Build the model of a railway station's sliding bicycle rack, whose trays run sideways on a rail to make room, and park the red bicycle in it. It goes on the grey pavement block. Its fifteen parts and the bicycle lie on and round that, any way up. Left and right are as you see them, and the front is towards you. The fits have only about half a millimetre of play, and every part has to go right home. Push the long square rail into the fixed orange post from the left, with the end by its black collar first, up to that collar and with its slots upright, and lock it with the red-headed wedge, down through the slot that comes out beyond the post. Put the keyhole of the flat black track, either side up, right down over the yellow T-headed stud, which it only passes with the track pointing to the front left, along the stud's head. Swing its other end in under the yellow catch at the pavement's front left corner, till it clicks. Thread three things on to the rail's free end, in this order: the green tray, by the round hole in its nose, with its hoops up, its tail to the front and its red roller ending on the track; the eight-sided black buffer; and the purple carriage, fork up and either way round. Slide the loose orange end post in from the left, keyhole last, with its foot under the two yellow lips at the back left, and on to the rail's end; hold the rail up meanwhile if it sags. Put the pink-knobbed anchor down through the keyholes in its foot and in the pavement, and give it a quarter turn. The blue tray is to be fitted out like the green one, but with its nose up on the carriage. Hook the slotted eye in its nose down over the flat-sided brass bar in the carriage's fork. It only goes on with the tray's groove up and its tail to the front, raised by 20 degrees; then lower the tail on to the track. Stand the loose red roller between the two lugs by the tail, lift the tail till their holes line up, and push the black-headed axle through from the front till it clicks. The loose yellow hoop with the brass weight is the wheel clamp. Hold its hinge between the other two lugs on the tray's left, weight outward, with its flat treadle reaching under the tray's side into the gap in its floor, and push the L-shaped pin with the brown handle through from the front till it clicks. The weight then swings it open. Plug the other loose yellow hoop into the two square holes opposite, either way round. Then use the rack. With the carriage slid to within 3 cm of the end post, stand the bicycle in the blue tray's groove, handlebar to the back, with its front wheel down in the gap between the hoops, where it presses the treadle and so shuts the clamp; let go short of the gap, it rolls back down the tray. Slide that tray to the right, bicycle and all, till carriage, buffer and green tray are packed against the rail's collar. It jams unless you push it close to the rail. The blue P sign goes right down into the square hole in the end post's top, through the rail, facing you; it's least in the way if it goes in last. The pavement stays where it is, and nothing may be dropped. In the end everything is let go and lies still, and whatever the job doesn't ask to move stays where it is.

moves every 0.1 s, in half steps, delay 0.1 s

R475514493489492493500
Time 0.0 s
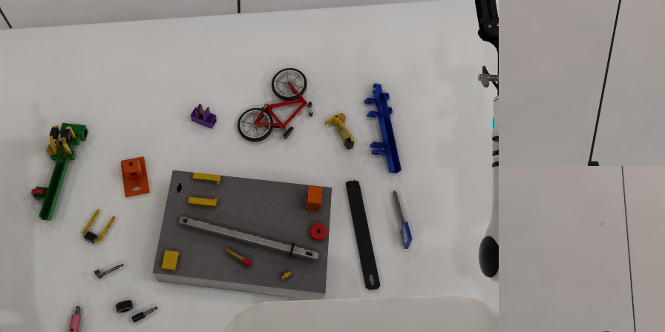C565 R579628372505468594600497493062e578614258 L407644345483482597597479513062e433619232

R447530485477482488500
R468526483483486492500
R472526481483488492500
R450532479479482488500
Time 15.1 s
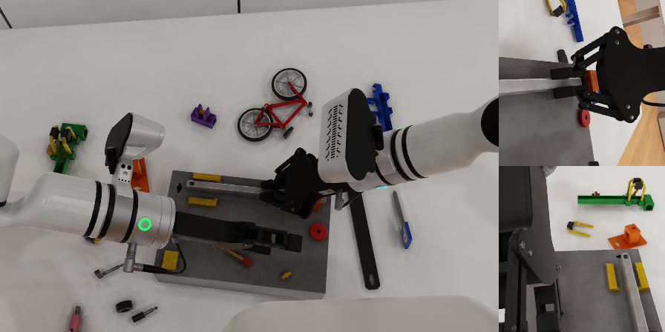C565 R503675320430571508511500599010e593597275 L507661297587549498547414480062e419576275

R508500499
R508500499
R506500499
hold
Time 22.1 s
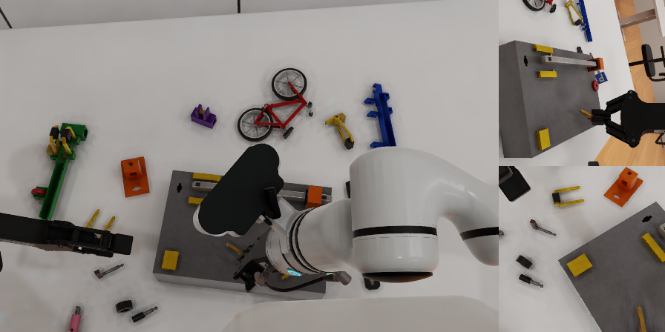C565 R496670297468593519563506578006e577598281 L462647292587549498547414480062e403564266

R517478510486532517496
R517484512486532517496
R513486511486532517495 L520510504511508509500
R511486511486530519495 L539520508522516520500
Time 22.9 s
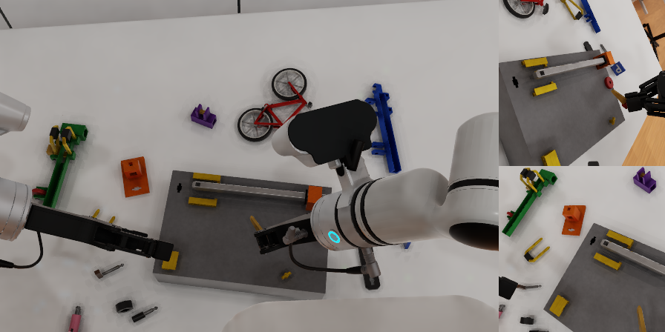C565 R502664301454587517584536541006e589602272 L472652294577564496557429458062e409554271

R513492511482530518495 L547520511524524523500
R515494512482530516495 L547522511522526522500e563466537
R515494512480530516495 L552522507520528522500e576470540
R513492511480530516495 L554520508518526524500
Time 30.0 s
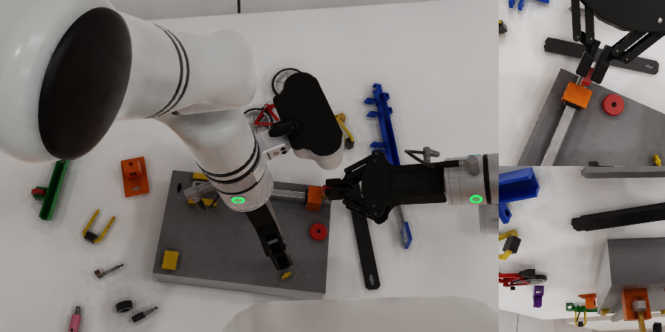C565 R522666318410543511488500401006e592607262 L506669302525597493528486405062e474544280

R500504500
R500508500
R500512500498500498495
R500512500
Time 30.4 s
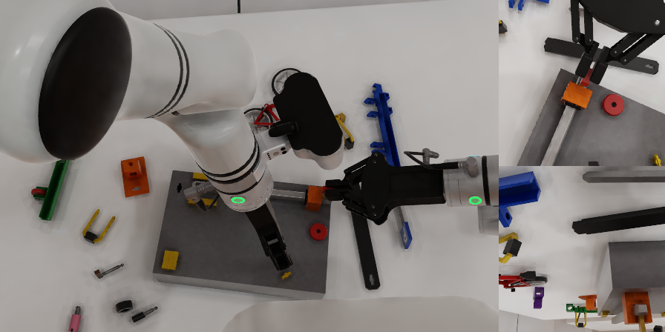C565 R522667318410543511488500401006e592607262 L506669302525597493528486405062e474544280

R500510500
R500510500
R500510500
R500510498
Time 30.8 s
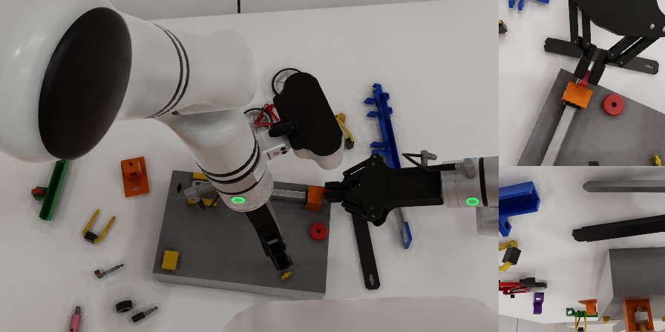C565 R522669318410543510488500401006e591607264 L506669302525597493528486405062e474544280

R500508500
R500508500
R500508500
R500506500
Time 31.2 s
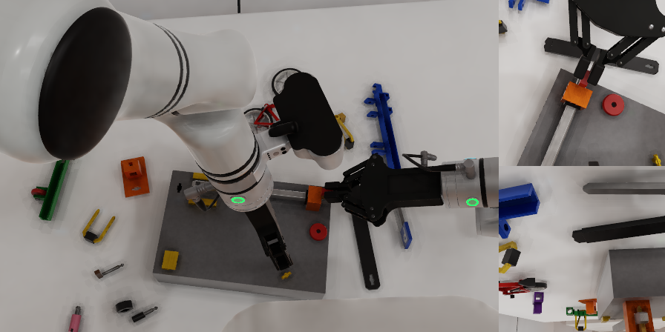C565 R522669318410543510488500401006e591607264 L506669302525597493528486405062e474544280

R500506500
R500508500
R500508500
R500506500
R500506500
R500508500
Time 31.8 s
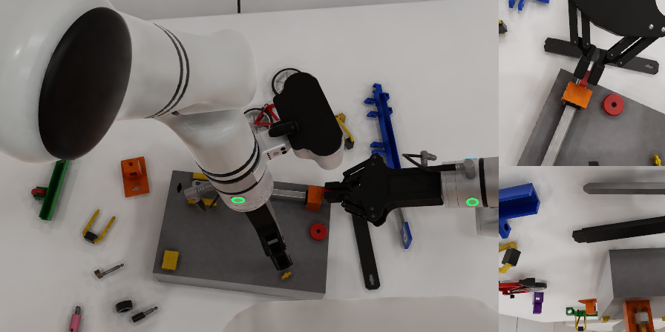C565 R522669318410543510488500401006e591607264 L506669302525597493528486405062e474544280

R500508500
R500506500
R500506500
R500508500500500498514 L480498496501514492500
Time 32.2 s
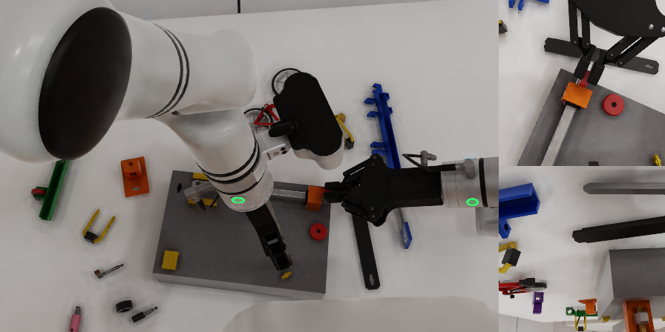C565 R522669318410543510488500401006e591607264 L506669302525597493528486405062e472544281

R500508500500500498508 L459496490502526482500
R524490496 L445496490500524478500
R551472493500500502500 L446496492500524478500
R557480494489506493500 L447496490500524478500
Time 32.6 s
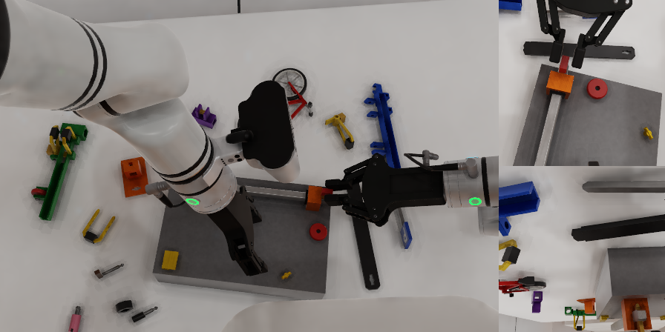C565 R524668317410543510489500401014e592607263 L498669300534593489507486401062e458545284

R543492492478512484500 L447496490502522478500
R525500493480512480500 L446496494504522478500e430524499
R517508494478514478500 L446496492504524476500e440528496
R511508495478514478500 L448498493504522476500
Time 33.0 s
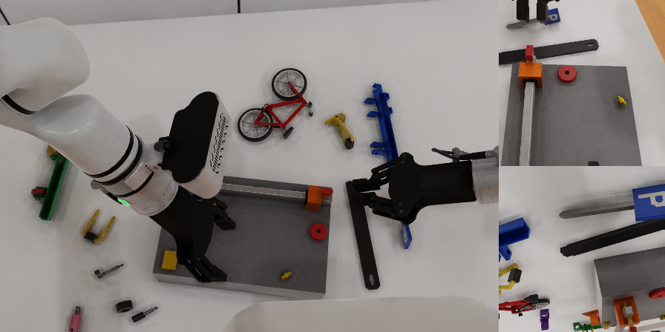C565 R530666316416553510480485403014e599605258 L488668297546587483483490402062e442550285

R511508495478514478500 L445498492504520476500
R511508495480516478515 L448498493506520477500
R510508497482514480515 L452498493506516481500
R510506497488510485510 L465500492503512486500e483530494
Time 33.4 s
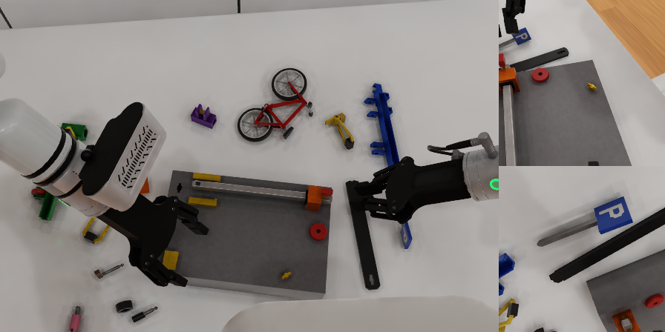C565 R531667315426567509465473410023e603603257 L479667295557579478465499406062e431558283

R510506499488512483500 L482500498501504494500e502514500
R508506499484516480500
R508504499482518478500
R508504499482520478500
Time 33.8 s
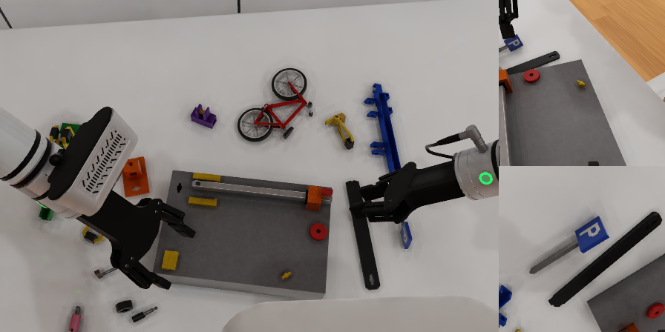C565 R533669314438578507448466421028e604600259 L475667295559577476462501408062e429561283

R508506497484518476500
R508506497484518476500
R508504497486520476500
R508504497486522476500
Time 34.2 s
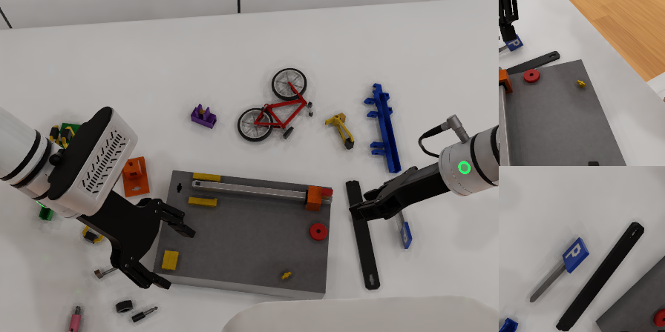C565 R534670313450587506433466434028e603598264 L475667295559577476462501408062e429561283

R508506497488522477500
R504504498488522477500
R505504494488522477500 Le510498503
R504504496490522477500 Le510498503
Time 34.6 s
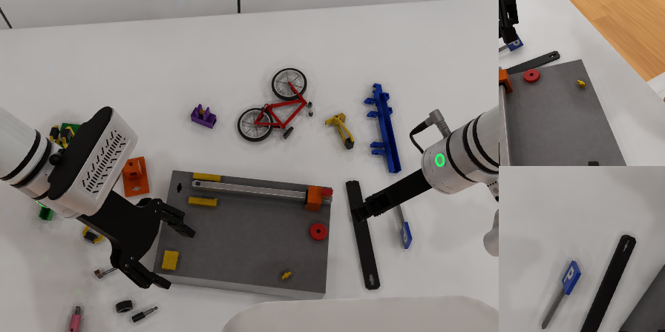C565 R536671312467594504417473452028e599597271 L475667295559577476462501407062e429561283

R504506496490522477500
R504504496492524477500
R504504496492524477500
R504504496492524477500
